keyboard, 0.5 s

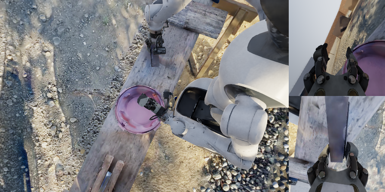R 59 982 481, 1 95 -32, -100 -1 -7, 50. L -14 928 183, -79 -11 61, 19 89 41, 55. Camera 1106, 0 98 20, 100 0 0

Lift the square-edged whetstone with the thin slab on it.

R> r25 s13 e23 x43 L> d66 f10 w114 k16 e21 j14
